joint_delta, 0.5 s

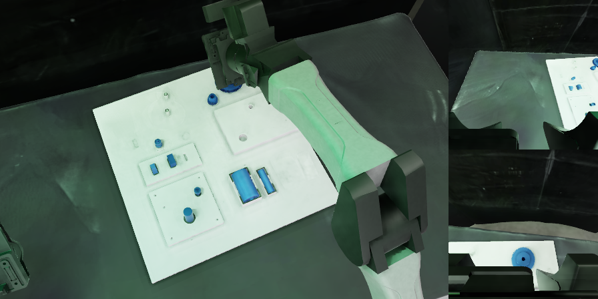R joints 8 140 128 -32 3 2, 613 -172 82, 72 5 -70, 8 -100 0, 54. L joints 1 72 72 -41 0 0, 340 254 222, 76 1 -65, 1 -100 0, 73. Camera 157 -8 767, 40 -13 -91, -31 -95 0

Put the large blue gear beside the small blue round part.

R493523503505490486499 L500500500500500500501
